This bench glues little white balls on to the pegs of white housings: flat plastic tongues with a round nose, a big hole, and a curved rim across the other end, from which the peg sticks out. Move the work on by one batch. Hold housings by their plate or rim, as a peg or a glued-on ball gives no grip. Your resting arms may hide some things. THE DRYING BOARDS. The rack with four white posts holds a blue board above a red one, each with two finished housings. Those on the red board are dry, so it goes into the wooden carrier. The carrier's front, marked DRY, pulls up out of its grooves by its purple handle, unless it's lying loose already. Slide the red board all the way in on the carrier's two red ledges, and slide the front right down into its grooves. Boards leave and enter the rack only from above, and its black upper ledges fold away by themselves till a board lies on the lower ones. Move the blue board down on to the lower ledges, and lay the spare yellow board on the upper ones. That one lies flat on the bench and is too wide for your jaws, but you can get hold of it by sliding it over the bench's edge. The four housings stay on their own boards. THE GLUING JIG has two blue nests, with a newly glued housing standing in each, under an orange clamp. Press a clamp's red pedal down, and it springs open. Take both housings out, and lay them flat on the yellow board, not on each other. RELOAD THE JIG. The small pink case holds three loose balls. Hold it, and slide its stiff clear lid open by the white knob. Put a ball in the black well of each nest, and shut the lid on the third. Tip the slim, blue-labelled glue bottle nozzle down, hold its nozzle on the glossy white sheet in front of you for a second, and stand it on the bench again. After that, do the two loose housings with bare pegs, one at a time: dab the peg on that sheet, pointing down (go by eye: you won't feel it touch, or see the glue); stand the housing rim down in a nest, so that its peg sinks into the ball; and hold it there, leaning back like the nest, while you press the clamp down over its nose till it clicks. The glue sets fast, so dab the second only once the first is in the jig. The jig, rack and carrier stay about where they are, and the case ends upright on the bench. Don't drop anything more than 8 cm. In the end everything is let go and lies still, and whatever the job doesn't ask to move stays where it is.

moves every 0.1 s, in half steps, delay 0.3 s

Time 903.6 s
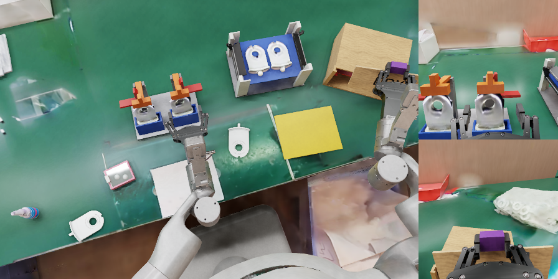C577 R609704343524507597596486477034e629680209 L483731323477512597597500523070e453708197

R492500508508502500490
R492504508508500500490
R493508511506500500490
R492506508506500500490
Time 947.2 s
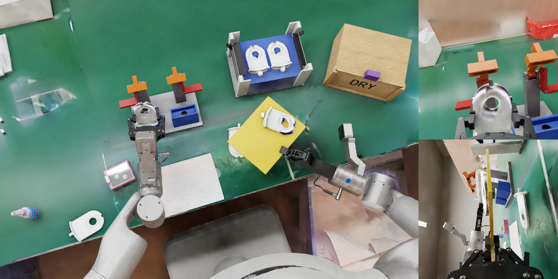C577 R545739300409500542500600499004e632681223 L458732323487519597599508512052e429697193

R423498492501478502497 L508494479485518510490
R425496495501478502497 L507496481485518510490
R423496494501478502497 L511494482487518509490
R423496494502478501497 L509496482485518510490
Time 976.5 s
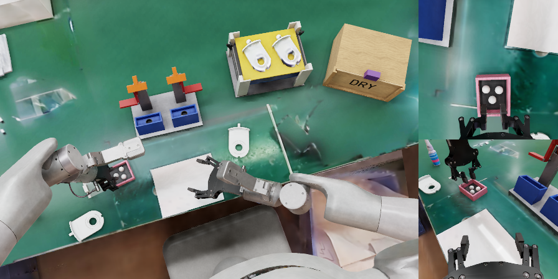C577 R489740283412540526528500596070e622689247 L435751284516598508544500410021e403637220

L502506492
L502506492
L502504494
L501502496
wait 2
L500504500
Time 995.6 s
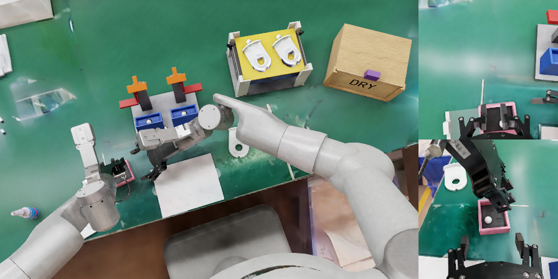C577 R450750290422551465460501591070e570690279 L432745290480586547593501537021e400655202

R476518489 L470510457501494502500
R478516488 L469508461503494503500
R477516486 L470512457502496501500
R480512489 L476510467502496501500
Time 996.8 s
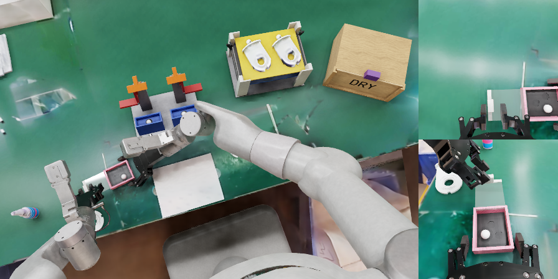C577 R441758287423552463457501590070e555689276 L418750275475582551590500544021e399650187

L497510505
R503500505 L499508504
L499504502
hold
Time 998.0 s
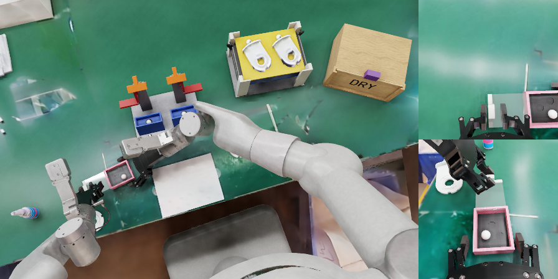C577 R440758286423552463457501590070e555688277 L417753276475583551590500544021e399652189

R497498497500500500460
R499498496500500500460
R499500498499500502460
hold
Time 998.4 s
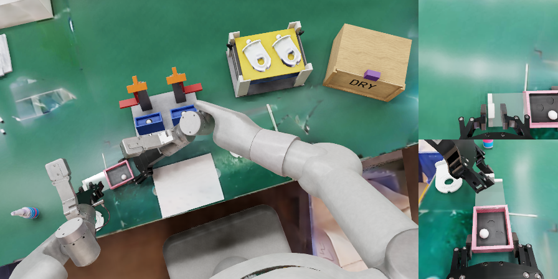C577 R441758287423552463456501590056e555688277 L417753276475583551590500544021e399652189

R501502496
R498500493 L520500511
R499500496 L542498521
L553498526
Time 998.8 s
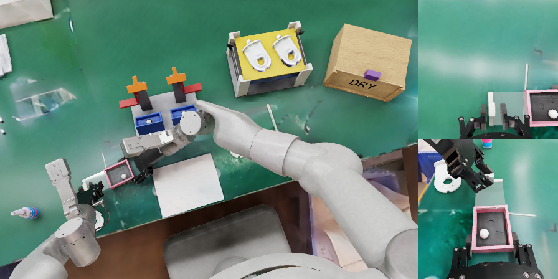C577 R441758287423552463457500590056e555688277 L417753276475583551590500544021e399652189

R497500495 L548498523
R497500495 L538498520
R497500495 L524496512
R497498495 L520496511
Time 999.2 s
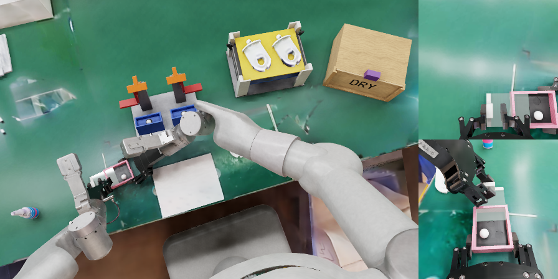C577 R441758287423552463457500590056e555688277 L423753279474583550590501544022e400655194

R497498495 L518496511
R497498495 L520496511
R497500495 L516496508
R497500495 L514496508
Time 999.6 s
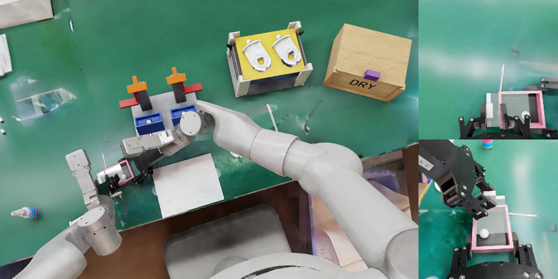C577 R441758287423552463457500590056e555688277 L428754281474583550590501544022e401657197

R499500496 L516496510
R499500496 L516496510
R499500496e498494506 L514496510
R499500496e498492506 L509496506
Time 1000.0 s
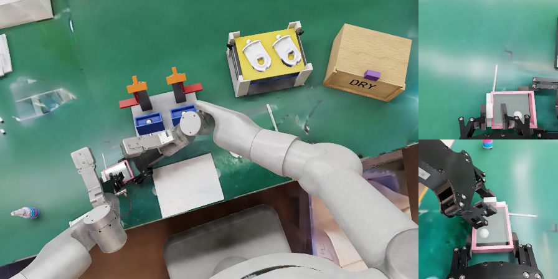C577 R441758287423552463457500590056e555688277 L430753282474583550590501544022e401658199

L509498506
R499498496 L507496506
R499498496 L507496504
R499498496 L507496504
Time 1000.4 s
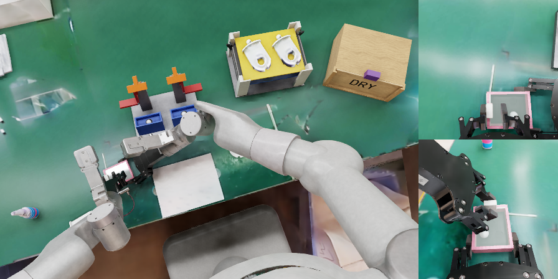C577 R441758287423552463457501590056e555687278 L431753283474583550590501545023e401659200

R497498495 L507496504
R497498495 L507496504
R497498495 L507496504
R497498495 L505496503
R499500498500500500515 L501478482507502498532
R500500500500500500515 L494460459511504499532
R501502502500500500514 L490476460504502501522
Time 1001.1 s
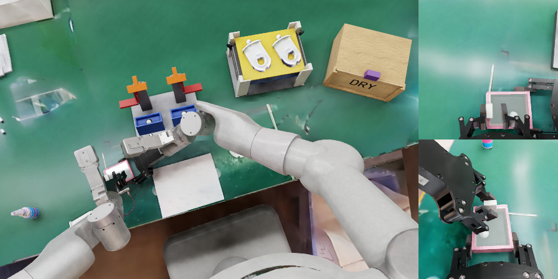C577 R441758287423552463457500590056e556687278 L432754283474583550590501545023e401659200

L477500461513504497506
L468508458528512495500
R514478508 L451518435528512497500
R531456514 L449520435528514497500
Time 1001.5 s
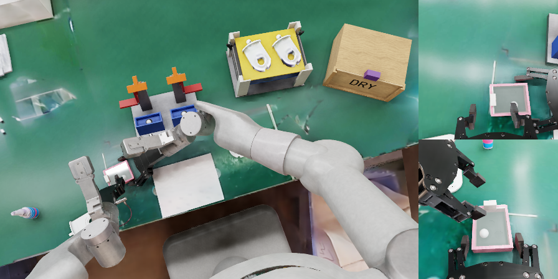C577 R441758287423552463457500590070e556687278 L432748279477579557591496541054e400655192

R539444531500504500500 L451518444524514502500
R538440537498508499500 L454518448519512505500
R531444533498508501500 L463514459517510505500
R527444538498514501500 L462512463515510506500
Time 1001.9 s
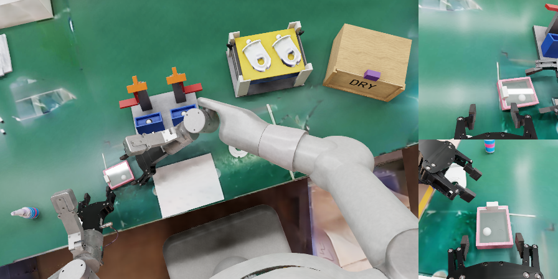C577 R443754287423551462456501590070e560687280 L426748272487565575594484530054e400649180

R526444544496518501500 L464512466514512508500
R525440546493518502500 L460510465516512510500
R518464532496512501500 L474510474509508506500
R520466534496514501500 L473510476508508508500
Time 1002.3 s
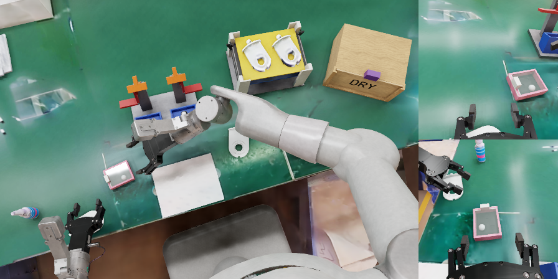C577 R450741294420550467464503593070e573684284 L419749265494551586597484517054e400648176

R522456543494518500500 L466504479513510512500
R527448553493522502500 L458510470515512514500
R520468532496514501500 L473510478508508508500
R522474533496514501500 L467510477508508510500
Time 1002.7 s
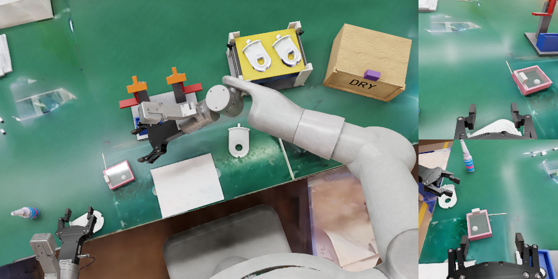C577 R453732301417548473473507596070e580683285 L414750260498541591599488508054e401650177

R526464542492518500500 L454502478513510512500
R533454556491522502500 L444506471512510516500
R523472537496514501500 L464506480508506510500
R523478537496514501500 L455504482504504507500
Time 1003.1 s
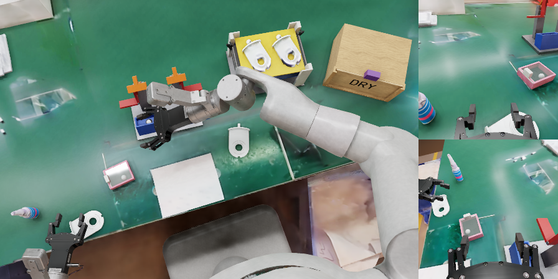C577 R456725307414546480483510598070e585682285 L409750257502533594600493500054e401653178

R527470546492520500500 L437498479507506506500e514522469
R534462559491522502500 L418496474508504508500
R523476537494514500500 L444502479504500507500
R527482540494514500500 L446500484499500502500
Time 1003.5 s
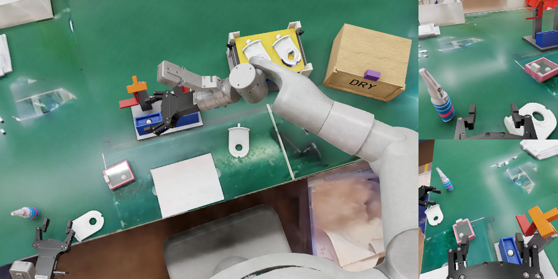C577 R462716317411545489496516599070e590681285 L399750254507525596600500493054e402658178

R530476549492518500500 L435496487497500495500
R537474564492522500500 L419492487495498497500
R524482542496514501500 L446494492
R528488545494514500500 L472496495
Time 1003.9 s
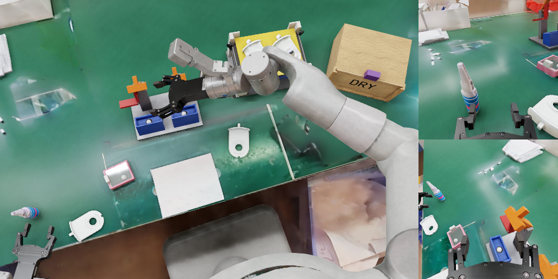C577 R466710325410544497507522597070e594680284 L388749250509523597600501491054e404662174

R533490554491518502500 L492500498
R538488566491520502500 L494500498
R528494545494514500500 L494500498e505506489
R523502537496510499500 L494500498e505506489
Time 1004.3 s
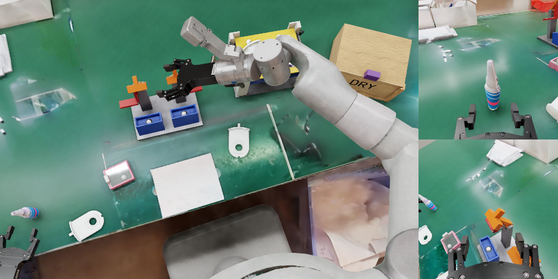C577 R472706335410543505518526595070e596679284 L380748249509525596600500491054e405663174

R522506535496510499500 L490500497
R523506537496510499500 L494500498
R517502529498508501500 L494500498
R514502524498506501500 L494498498
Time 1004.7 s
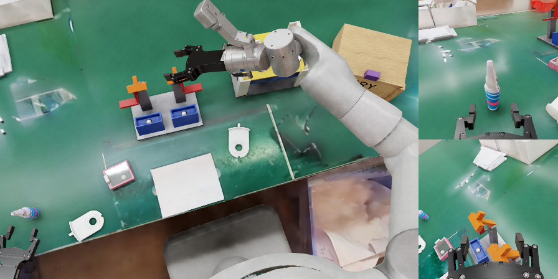C577 R476705344410543511526531592070e597679284 L380748249509525597600500491054e405663173

R513502520 L494498498
R512504518498504499500 L494498498
R510500517 L494500498
R509500515498504499500 L494500498e504506491
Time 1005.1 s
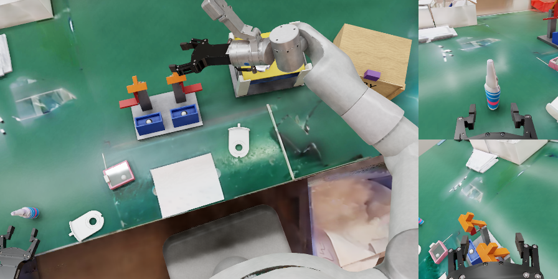C577 R479706348411542514530533590070e597678284 L380749249509525596600500491054e406663173

R509500515 L494500498e505506489
R509500515498504499500 L492498498
R506500510 L494500498
R503500505 L494500498
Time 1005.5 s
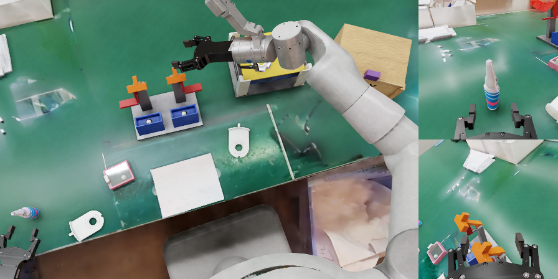C577 R481706351411543515532534589070e597678284 L380749249509525596600500491054e406663172

R501500504 L494500498
R501500504 L494500498
L494498498
L494498498
L494498498
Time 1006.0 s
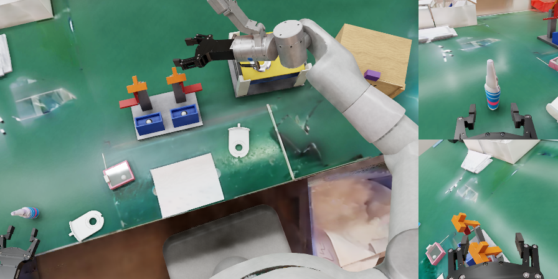C577 R482707352411543516533534588070e597678284 L380749249509525596600500491054e406664171

L494500498
L494500498
L494500498
L496500499
L496500499
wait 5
L503504521
L506508539
L511506544
L509506536
L509504529
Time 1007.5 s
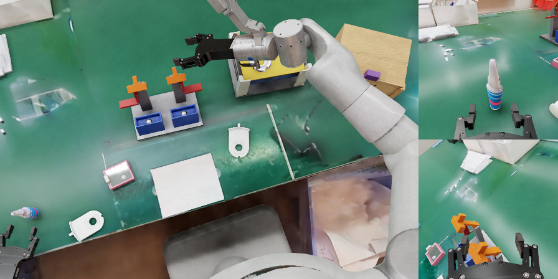C577 R482706352411543517533534588070e597678284 L379749251508526596600501492054e406664172

L506504524
L503504519
L504504516
L503502513
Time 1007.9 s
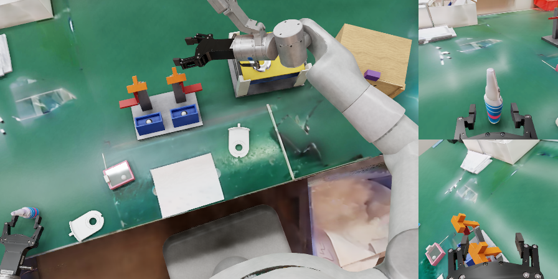C577 R482706352411543517533534588070e597678284 L381751257508525596600500492054e406666174

L503502513e507512498
L503504513e507514498
L499502512
L500502508
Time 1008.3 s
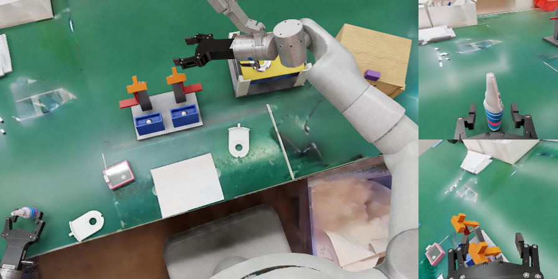C577 R482706352411543517533534588070e597678284 L381751260508525596600500492054e406667175

L500498506
hold
hold
hold
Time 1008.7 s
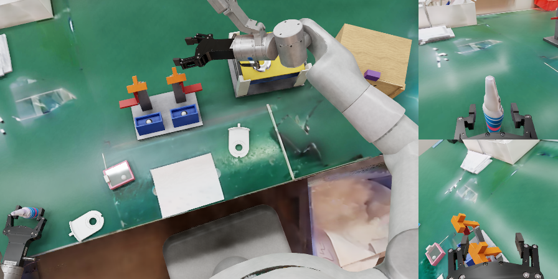C577 R482706352411543517533534588070e597678284 L381752262508525596600500492054e407669175

L499498502501502498460
L499498502501502498460
L498500501502500501460
L499500502502500501474
L500500500500500500474
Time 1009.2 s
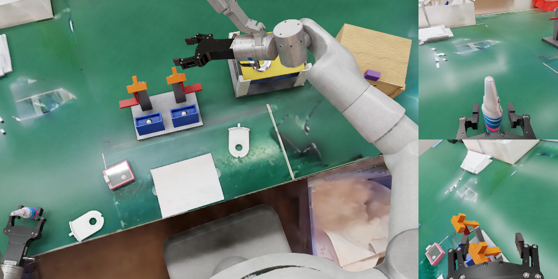C577 R482706352411543517533534588070e597678284 L382752262509525596600499491036e407669175

L500500500500500500474
hold
hold
hold
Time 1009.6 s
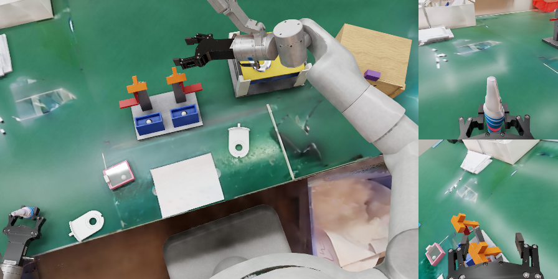C577 R482706352411543517533534588070e597678284 L381752262509524597600500491028e407668175

hold
L506470502500500506490
L512438501503502511490
L525446498508506519490
L537472500509506527490
L547486502511506530490
L545484502512508532490
L545486502514508533490
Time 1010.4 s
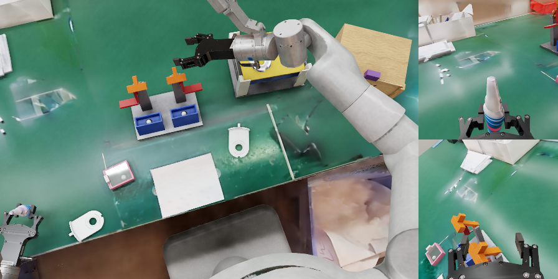C577 R482706352411543517533534588070e597678284 L384743263508521597599512489028e405661173

L545488504514506533490
L544488505514506533490
L544488505514506533490
L543490503514506533490e513516483
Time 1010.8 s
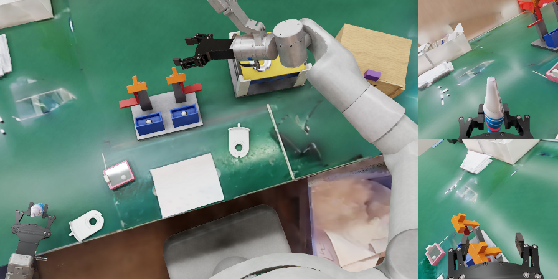C577 R482706352411543517533534588070e597678284 L393740264509514599592537486028e405660172

L545490504514506533490e513518483
L543490503514506533490
L544490505514506533490
L544490505516506533490
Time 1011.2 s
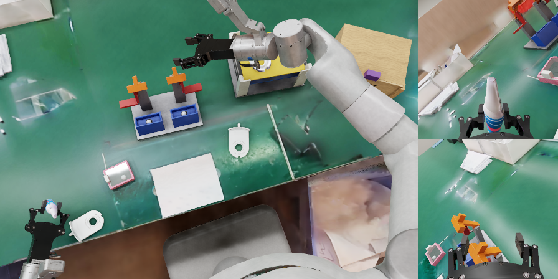C577 R482706352411543517533534588070e597678284 L402737265512507599578561487028e406663169

L544490505516506533490
L544492505514506533490
L544492505514508533490
L544492505514508535490
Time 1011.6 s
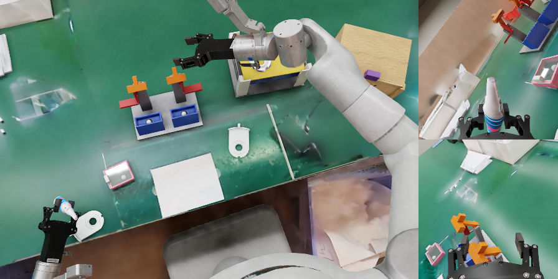C577 R482706352411543517533534588070e597678284 L411735266516500599560580491028e408665168

L544492505514506535490
L544492505514506533490
L546492506514506533490
L544492505516508533490
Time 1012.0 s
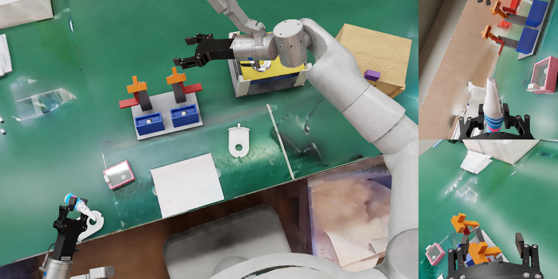C577 R482706352411543517533534588070e597678284 L420734267522495597537593497028e409668168

L545492504516508533490
L544494507516506535490
L545494508514506535490
L546494506514508533490
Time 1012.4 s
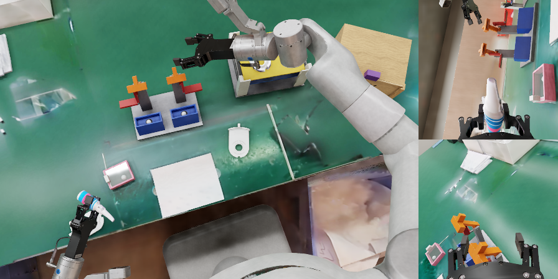C577 R482706352411543517533534588070e597678284 L429733268529491595512599506028e410669168

L547494504514508533490
L546496506514508533490
L546496506514508533490
L546496506516508535490
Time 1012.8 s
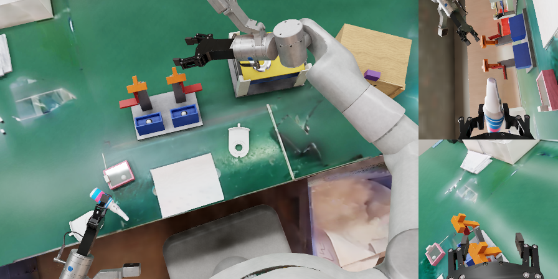C577 R482706352411543517533534588070e597678284 L438732269536490593487598516028e411671168

L546498506516508535490
L546498506514506533490
L546498506514506533490
L547498504514508533490
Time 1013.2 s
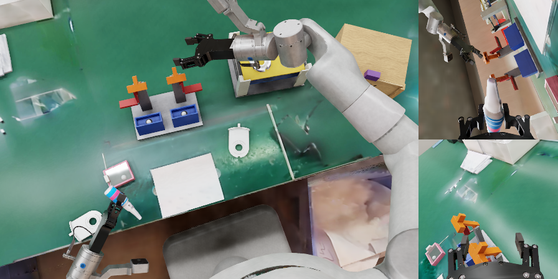C577 R482706352411543517533534588070e597678284 L447732270544491589464589527028e411671168

L546498506514508533490
L546498506516508535490
L546498506516508533490
L544498505514508533490
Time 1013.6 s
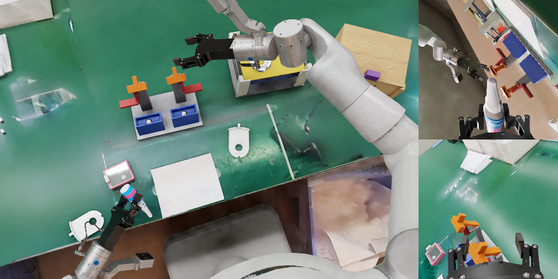C577 R482706352411543517533534588070e597678284 L456732271550494586444574537028e411672169

L546500506514508533490
L546500506514506533490
L546502506514506533490
L543504503515508531490
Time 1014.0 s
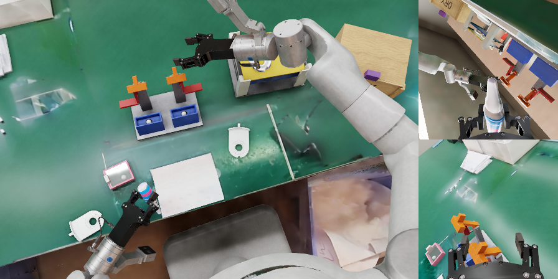C577 R482706352411543517533534588070e597678284 L465733272556499583430553548028e411672171

L534504503512506526490
L524502504508504517490
L516506502504502507490
L510514501
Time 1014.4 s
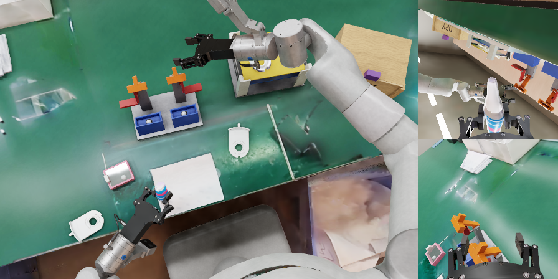C577 R482706352411543517533534588070e597678284 L472734273559504581423532555028e411673171

L506516500501502502490
L504514499e499504510
L504510499501500502490
L504512499501500504490
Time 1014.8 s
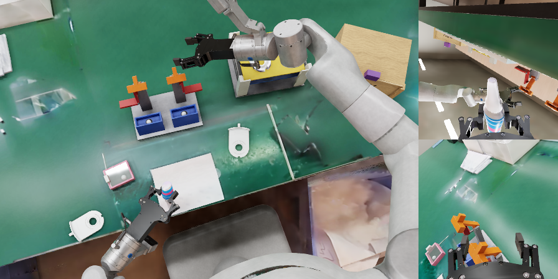C577 R482706352411543517533534588070e597678284 L476737274560506580421524557028e412675172

L506510500
L504510499
L502504499
hold
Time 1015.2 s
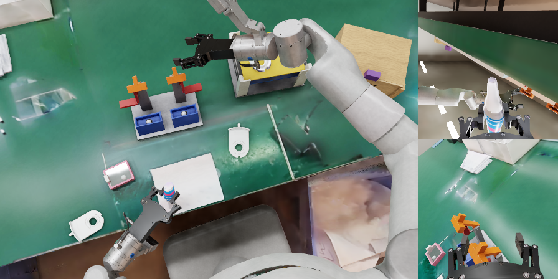C577 R482706352411543517533534588070e597678284 L476739274560507580421522557028e412676173

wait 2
L502506499
L502510499
L502512501
L502512501
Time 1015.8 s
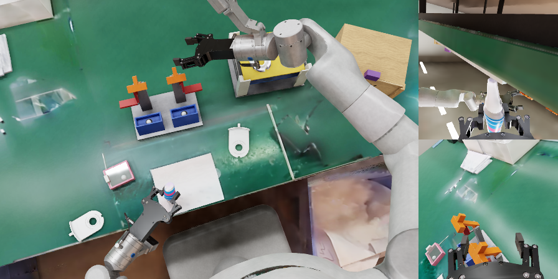C577 R482706352411543517533534588070e597678284 L476740274560507580421522557028e413677174

L502512501
L500512500
L500508500
L500506500
